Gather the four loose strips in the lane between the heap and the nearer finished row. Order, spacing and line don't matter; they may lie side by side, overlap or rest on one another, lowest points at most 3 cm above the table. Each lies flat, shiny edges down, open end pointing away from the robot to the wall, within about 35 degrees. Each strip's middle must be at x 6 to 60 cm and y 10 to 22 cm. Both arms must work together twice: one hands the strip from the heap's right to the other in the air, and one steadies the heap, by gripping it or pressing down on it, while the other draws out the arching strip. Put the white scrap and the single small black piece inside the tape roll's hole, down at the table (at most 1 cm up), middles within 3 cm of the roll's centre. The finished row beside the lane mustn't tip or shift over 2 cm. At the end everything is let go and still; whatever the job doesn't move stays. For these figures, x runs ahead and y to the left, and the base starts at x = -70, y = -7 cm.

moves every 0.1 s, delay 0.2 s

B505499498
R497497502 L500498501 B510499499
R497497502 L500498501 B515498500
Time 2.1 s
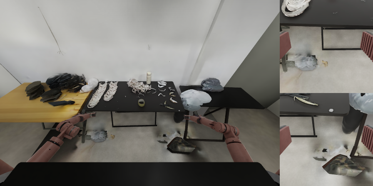C542 R613683379498568574600499503082e616628253 L389681383499566576600500502081e385627256 E500541

R498498502 B518498500
B519498500
B519498500
B519497500
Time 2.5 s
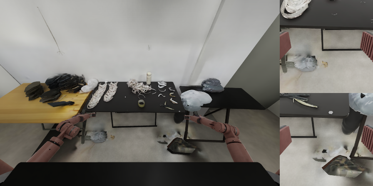C541 R613681383498568574600499504082e616625257 L389678387499566576600500502081e385624259 E500541

B519497500
B519497500
B519497500
B519497500
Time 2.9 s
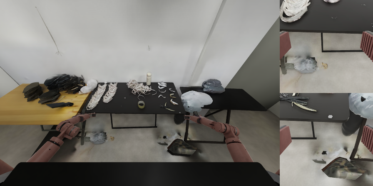C542 R613684382498568574600499504082e618628256 L389682385498566576600500503081e386628256 E500541

B519497500
B520497500
B520497500
B520497500
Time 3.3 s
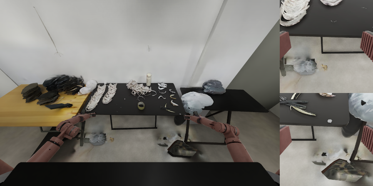C541 R611684384498568574600499503082e614628257 L387682389499566576600500502081e383628260 E500541

B519497500
B519497500
B519498500
B519498500
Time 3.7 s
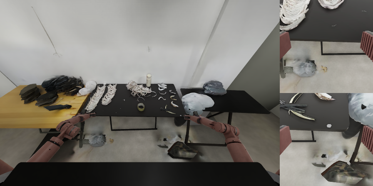C542 R613685384497568574600499505082e618630257 L389683385498566576600500503081e387629257 E500541

B519498500
B519497500
B519497500
B519497500
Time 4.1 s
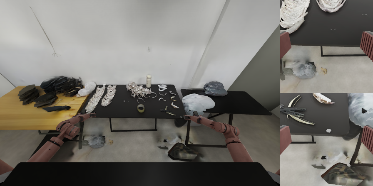C540 R613680384498568574600499503082e616624257 L389678389499566576600500502081e385624260 E500541

B519497500
B519497500
B519497500
B519497500
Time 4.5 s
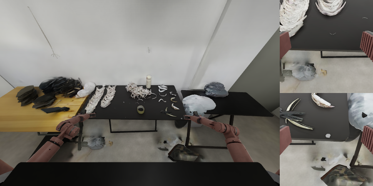C541 R612685383498568574600499504082e616629256 L388682386498566576600500503081e385628257 E500541

B519497500
B519497500
B519497500
B519497500
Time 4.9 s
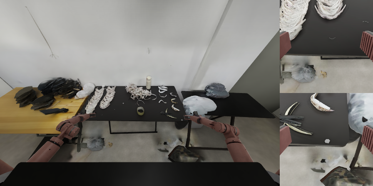C542 R610684383498568574600499504082e614629256 L386682386499566576600500502081e383628258 E500541

B520497501
B520498501
B520498500
B519497500
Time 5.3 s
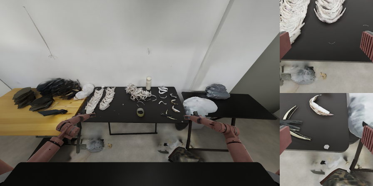C541 R608682386498568574600499504082e612626259 L384680388498566576600500503081e381626259 E500541

B519497500
B519497500
B519497500
B519497500
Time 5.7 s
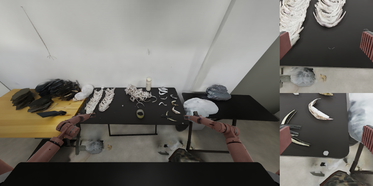C542 R613683384498568574600499504082e616628257 L389681388499566576600500502081e385627259 E500541

B519497500
B519497500
B519497500
B519497500
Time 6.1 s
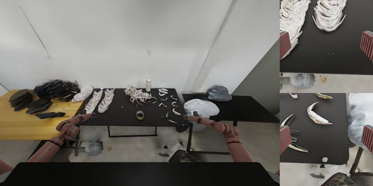C541 R611683381498568574600499504082e615627255 L388681385499566576600500502081e384627257 E500541

B519497500
B519498500
B519498500
B519498500
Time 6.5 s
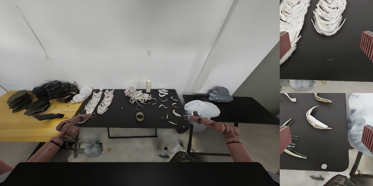C541 R613683385498568574600499504082e617628258 L389681388498566576600500503081e386627259 E500541

B519497500
B519497500
B519497500
B519497500
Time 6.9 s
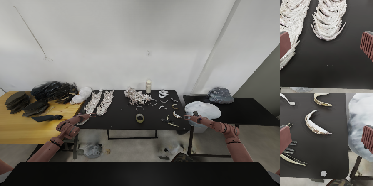C541 R613682382498568574600499504082e618627256 L390680385498566576600500503081e387626256 E500541

B520497500
B520497500
B520497500
B519497500
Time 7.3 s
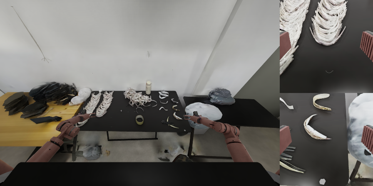C541 R619681384498568574600499504082e623626257 L395679387499566576600500502081e392625259 E500541

B519497500
B519497500
B519497500
B519498500
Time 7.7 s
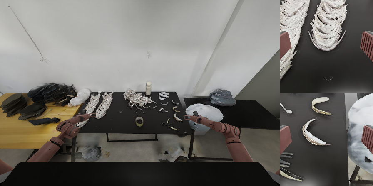C541 R614683383497568574600499505082e619628256 L391681384498566576600500503081e388627256 E500541

B519498501
B519498501
B519497500
B519497500
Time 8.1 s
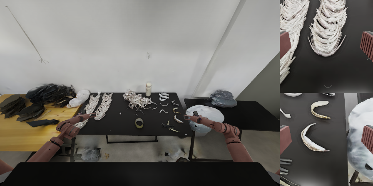C541 R614683384499568574600499503082e617627258 L391680390499566576600500502081e386626261 E500541

B519497500
B519497500
B519497500
B519497500
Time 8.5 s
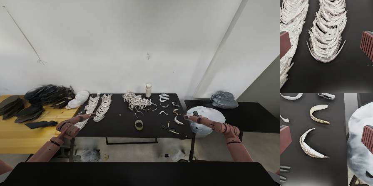C541 R614685384497568574600499505082e619629258 L390682386498566576600500503081e388628257 E500541

B519497500
B519497500
B519497500
B519497500
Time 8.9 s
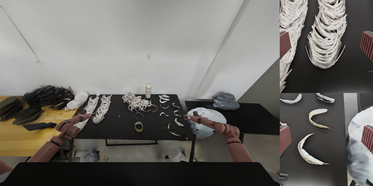C541 R614683383498568574600499504082e619627257 L391680386498566576600500503081e388626257 E500541

B519497500
B519497500
B519497500
B519498500
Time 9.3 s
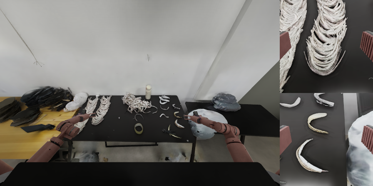C541 R610682383499568574600499503082e613626256 L386680388499566576600500501081e381626260 E500541

B520498500
B520498500
B520497500
B519497500
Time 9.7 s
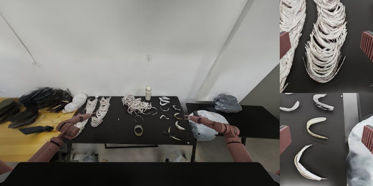C541 R613680388498568574600499504082e617624262 L389678391498566576600500503081e386624262 E500541

B519497500
B519497500
B519497500
B519497500
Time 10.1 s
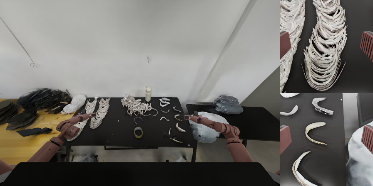C541 R610684381498568574600499504082e615629255 L387682384498566576600500503081e384628256 E500541

B519497500
B519497500
B519497500
B519497500
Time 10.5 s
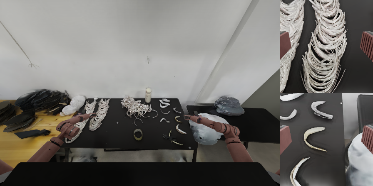C542 R612685382498568574600499504082e616630256 L388683386499566576600500502081e385629258 E500541

B519497500
B519497500
B519497501
B519498501
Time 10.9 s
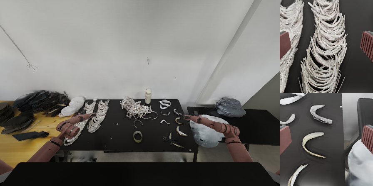C541 R610685381499568574600499503082e613629255 L386683387499566576600500502081e381629258 E500541

B520498500
B520498500
B520497500
B519497500
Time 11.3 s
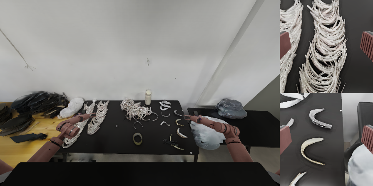C541 R614681382497568574600499505082e619625256 L390678384498566576600500503081e388624256 E500541

B519497500
B519497500
B519497500
B519497500
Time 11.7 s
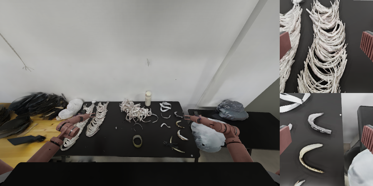C541 R614687384498568574600499504082e618631258 L391684389499566576600500502081e387630260 E500541

B519497500
B519497500
B519497500
B519497500
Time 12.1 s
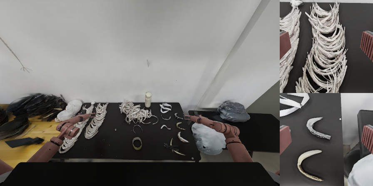C542 R611686381498568574600499504082e615630254 L387684384499566576600500502081e384630256 E500541

B519497500
B519497500
B519497500
B519498500
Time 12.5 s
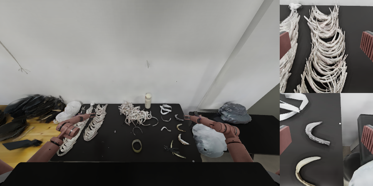C541 R613683382498568574600499504082e617627255 L389681385499566576600500502081e386627257 E500541

B519498500
B519498500
B519497500
B519497500
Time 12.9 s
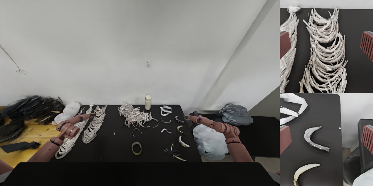C541 R612683383498568574600499504082e617627256 L389680386498566576600500503081e385626257 E500541

B519497500
B520497500
B520497500
B519497501
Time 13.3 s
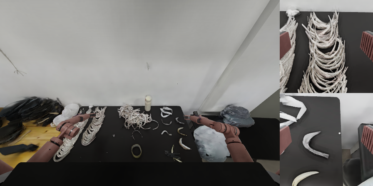C541 R613685386497568574600499505082e618629259 L389683387498566576600500503081e387629258 E500541

B519497500
B519497500
B519497500
B519497500
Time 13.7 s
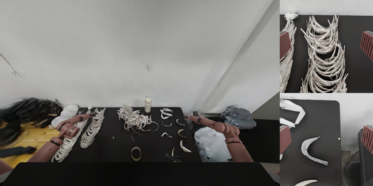C541 R615684382497568574600499505082e620628256 L391682383498566576600500503081e389628255 E500541

B519497500
B519497500
B519498500
B519498500
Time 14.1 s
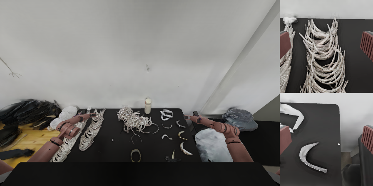C542 R611687381498568574600499504082e615631255 L387684385499566576600500502081e384630257 E500541

B519498500
B519497501
B519497501
B519497500
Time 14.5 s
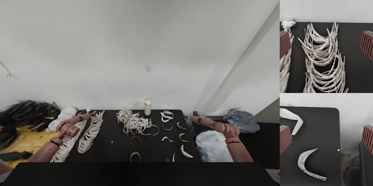C541 R609681384498568574600499504082e613625257 L386679388499566576600500502081e382625260 E500541

B519497500
B520497500
B515498500
B510498500
